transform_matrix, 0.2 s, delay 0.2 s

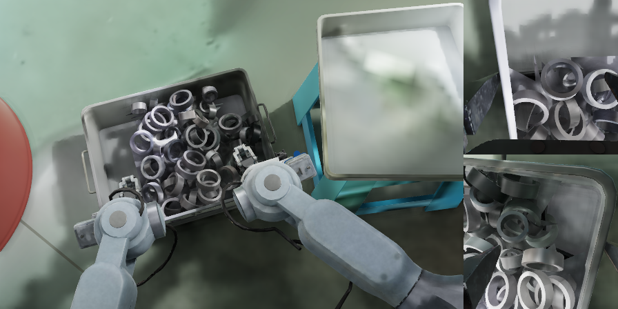R 463 -29 114, 41 4 -91, -87 -28 -40, 95. L 430 207 110, 38 3 -93, 92 13 38, 94. Camera 105 61 1195, 36 -5 -93, -15 -99 0
right matrix: 0.271 -0.873 0.406 0.463 -0.960 -0.277 0.045 -0.029 0.074 -0.402 -0.913 0.114; gripper: 0.095
left matrix: -0.136 0.916 0.378 0.430 0.990 0.134 0.032 0.207 -0.022 0.379 -0.925 0.110; gripper: 0.094

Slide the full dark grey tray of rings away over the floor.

right matrix: 0.270 -0.872 0.407 0.462 -0.960 -0.278 0.042 -0.030 0.076 -0.402 -0.912 0.117; gripper: 0.090
left matrix: -0.136 0.915 0.379 0.429 0.990 0.134 0.032 0.207 -0.022 0.380 -0.925 0.112; gripper: 0.089
